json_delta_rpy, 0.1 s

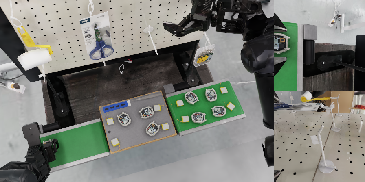R 645 -140 594, 54 83 -14, 84 -52 13, 107. L 514 318 98, 57 2 -82, 4 -100 0, 49. Camera 161 56 1198, 40 -10 -91, -25 -97 0

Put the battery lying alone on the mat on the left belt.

{"left": {"position": {"x": -4.0, "y": -14.9, "z": 17.3}, "rotation": {"roll": -0.2, "pitch": 0.8, "yaw": 1.2}, "grip": 0.37}}
